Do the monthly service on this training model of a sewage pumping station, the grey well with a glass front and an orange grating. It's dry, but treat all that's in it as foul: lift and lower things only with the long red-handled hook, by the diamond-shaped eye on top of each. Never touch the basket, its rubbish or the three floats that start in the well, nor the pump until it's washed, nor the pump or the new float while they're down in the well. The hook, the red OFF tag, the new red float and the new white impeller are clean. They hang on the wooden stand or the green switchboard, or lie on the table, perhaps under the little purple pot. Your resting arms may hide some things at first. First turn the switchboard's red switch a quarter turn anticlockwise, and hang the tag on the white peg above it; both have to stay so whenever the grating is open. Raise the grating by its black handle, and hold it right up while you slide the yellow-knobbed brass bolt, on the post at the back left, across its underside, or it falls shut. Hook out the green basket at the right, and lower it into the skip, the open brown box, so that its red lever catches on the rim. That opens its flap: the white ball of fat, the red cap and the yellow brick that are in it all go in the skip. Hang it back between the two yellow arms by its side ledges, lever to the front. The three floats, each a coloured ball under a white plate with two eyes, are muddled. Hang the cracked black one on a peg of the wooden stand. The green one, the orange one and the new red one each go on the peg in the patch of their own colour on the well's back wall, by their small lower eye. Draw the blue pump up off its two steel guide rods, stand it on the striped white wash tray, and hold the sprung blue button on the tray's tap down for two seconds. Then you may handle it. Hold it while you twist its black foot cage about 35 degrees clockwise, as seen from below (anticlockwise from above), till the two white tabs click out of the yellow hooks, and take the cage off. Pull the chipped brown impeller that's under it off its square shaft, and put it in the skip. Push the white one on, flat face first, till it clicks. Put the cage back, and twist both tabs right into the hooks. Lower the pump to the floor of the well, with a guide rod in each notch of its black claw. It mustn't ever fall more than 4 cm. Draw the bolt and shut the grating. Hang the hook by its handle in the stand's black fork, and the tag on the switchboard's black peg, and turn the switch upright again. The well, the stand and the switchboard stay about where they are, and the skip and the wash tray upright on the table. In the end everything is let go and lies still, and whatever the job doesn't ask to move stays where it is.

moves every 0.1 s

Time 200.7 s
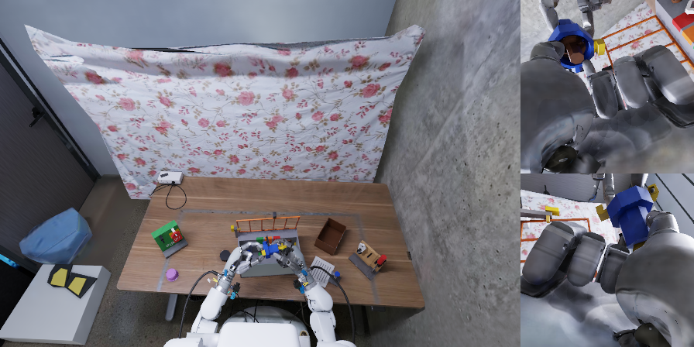C549 R508747368411454498512481403033e559772245 L496748366599500512489519598030e426768237

hold
L500499500500500501468
L500499500500500501468
L500499500501500500489
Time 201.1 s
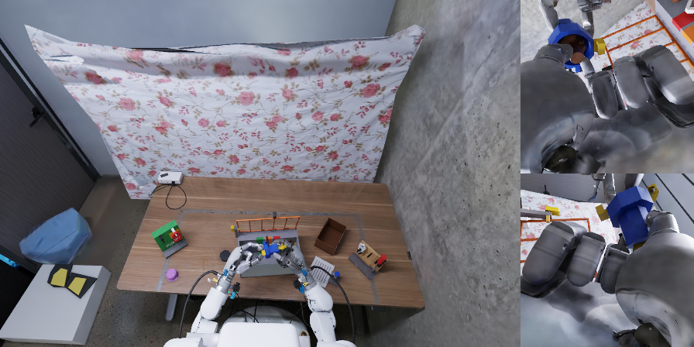C549 R508746368411454498512481402033e559772245 L496748366599500512488519598013e426768237

L500499500501500500490
L500500500500500500490
L494501499
L488502497
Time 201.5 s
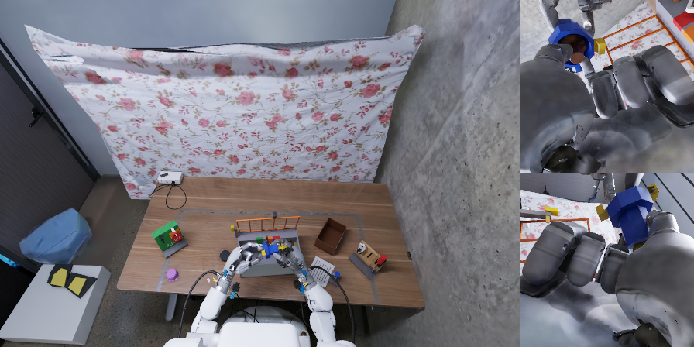C549 R508746368411454498512481402033e559772245 L495748366599500512489519598013e426768236

L475505495
L467507493500499501490
L468518493498498509490
L472528493496497516490
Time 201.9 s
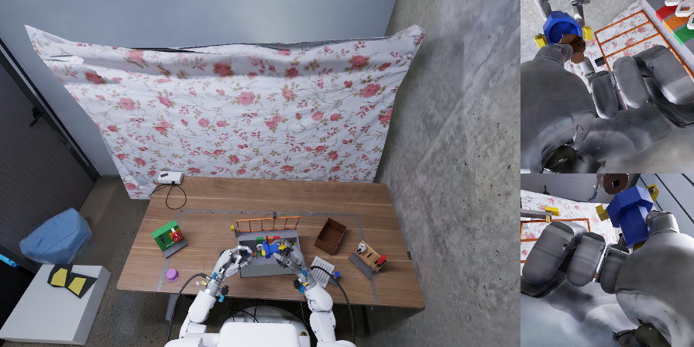C549 R508746368411454498512481403033e559772245 L484752364599507513486519597013e421764233

L477529492495497519490
L480529492495498520490
L481529493495498520490
L481529493496498519490
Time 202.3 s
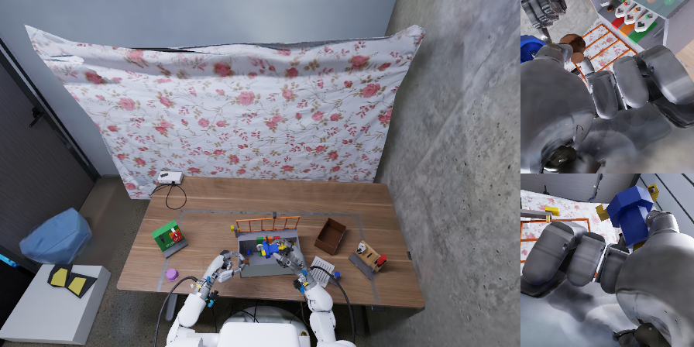C549 R508746368411454498512481403033e559772245 L477763362594531515478519596013e414759228

L483528493496499519490
L484529494495499519490
L485528495495499519490
L486528494496500519490
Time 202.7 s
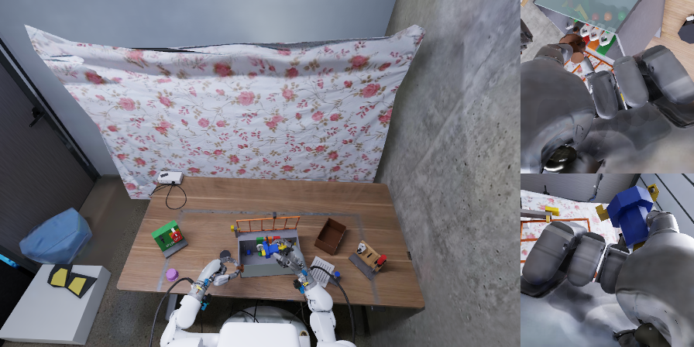C549 R508746368411454498512481403033e559772245 L469776360579559514471517594013e408754227

L488527494496500519490e480490502
L489528495495500519490
L492527495495500518490
L494526495495500518490
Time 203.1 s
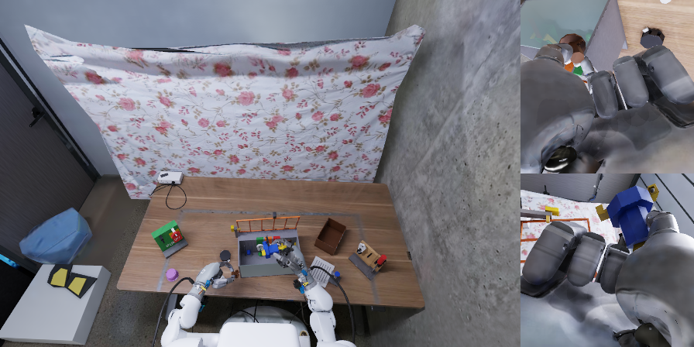C549 R508746368411454498512481403033e559772245 L463788359559580511465513593013e401752229

L495525495495501518490
L497524495495501518490
L499523496495501518490
L502523495495501517490
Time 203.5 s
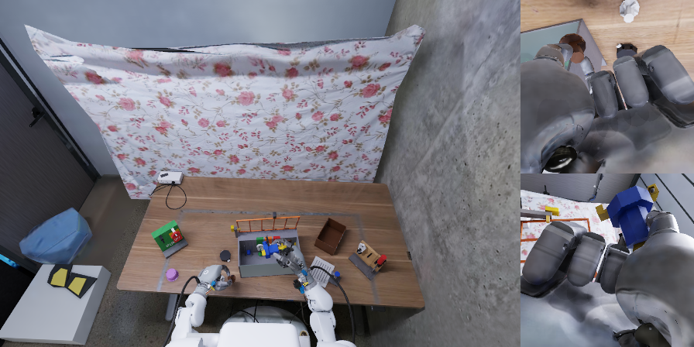C549 R508746368411454498512481403033e559772245 L459798358534594507461508592013e395753238

L504523496495501517490
L505524495494501517490
L507524495493502516490
L507525496493502516490
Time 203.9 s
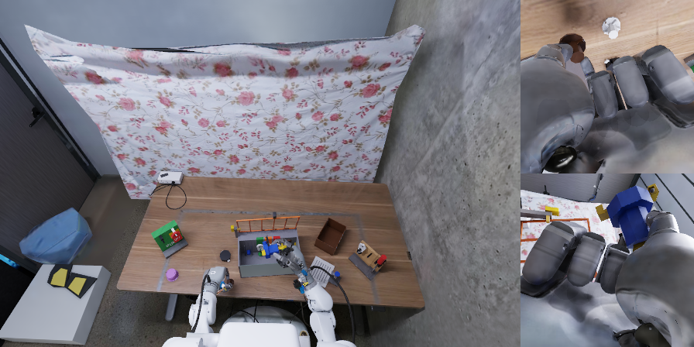C549 R508746368411454498512481403033e559772245 L457806357508600500459503591013e395760251

L507525497494501517490
L508525496493501517490
L509526496494501511490
L506523499497501506490
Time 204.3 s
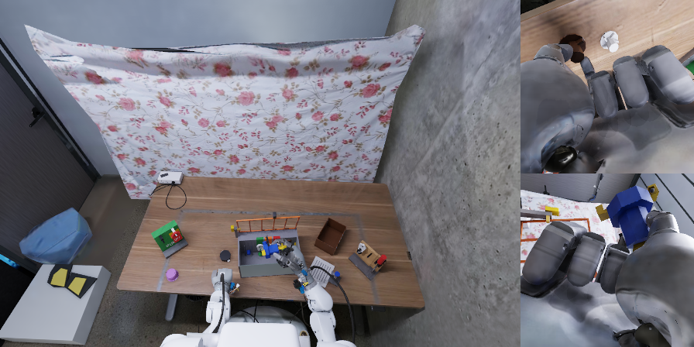C549 R508746368411454498512481403033e559772245 L458814356489599495459501591013e402768258

L502519499498500504490
L501515499499500503490
L501512499
L501511498
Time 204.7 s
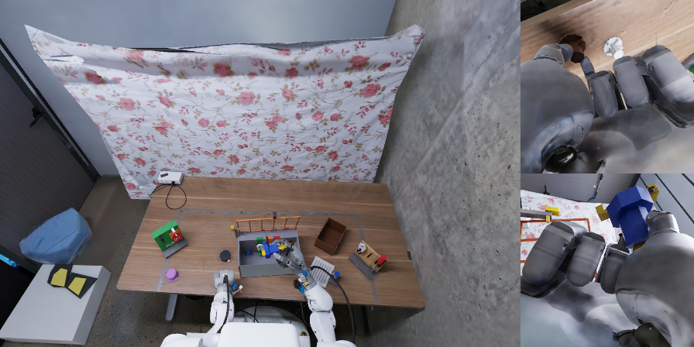C549 R508746368411454498512481403033e559772245 L459820356485599494459500591013e405769258

L501510498
L501511497
L500510498
L500510497
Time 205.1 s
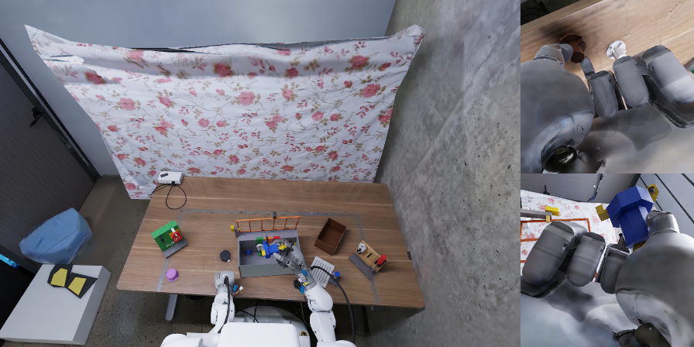C549 R508746368411454498512481403033e559772245 L459823356485599494459499591013e405769258

L500507498
L500505497
L501503498
L501503498e504501497
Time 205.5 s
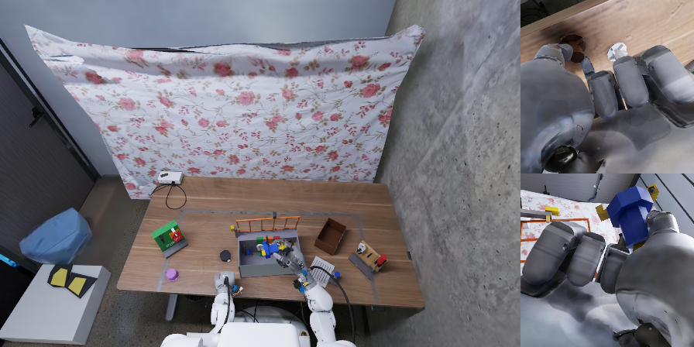C549 R508746368411454498512481403033e559772245 L459824356485599494459500591013e405769258

L500502498
L499502498
hold
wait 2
L500501500499500501530
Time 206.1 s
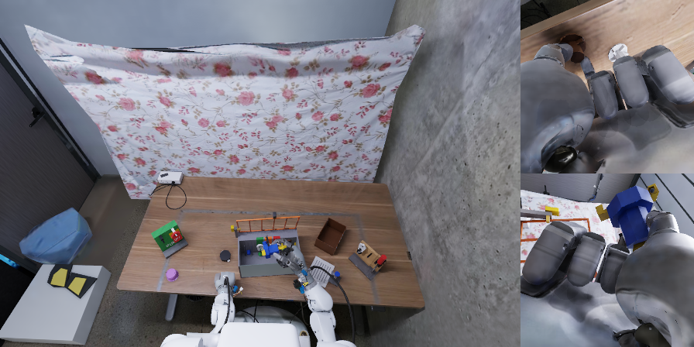C549 R508746368411454498512481403033e559772245 L459824356485599493459500591014e406769257

L500501500499500501530
L500501500500500500521
L501498501
L500499500
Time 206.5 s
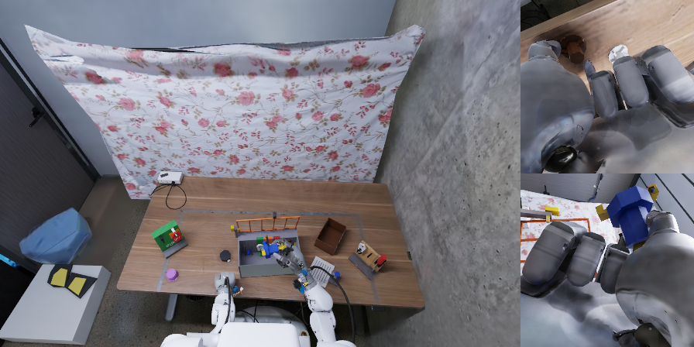C549 R508746368411454498512481403033e559772245 L459825356485599493459500591037e406769257

hold
hold
L500483501
L500467501
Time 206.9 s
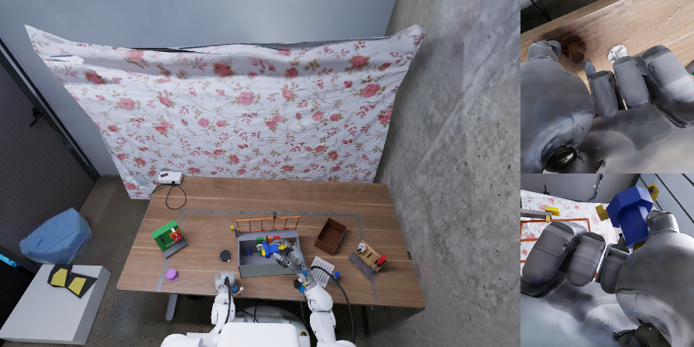C549 R508746368411454498512481403033e559772245 L459821355484598492459501591037e406769258

L489468513
L479479520
L472486523
L482490516e492496503
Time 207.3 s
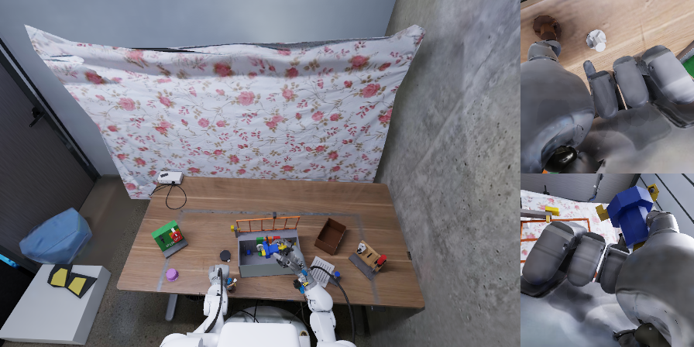C549 R508746368411454498512481403033e559772245 L453814360485599492460502591037e401767262

L485496513501501501500e496497500
L487502510
L484503511
L486503509
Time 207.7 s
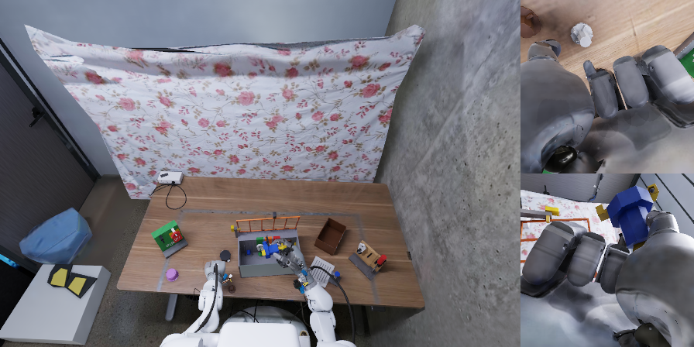C549 R508746368411454498512481403033e559772245 L448814365485599493461501592037e399766262

L489502508
L491502507
L492502506
L492502506
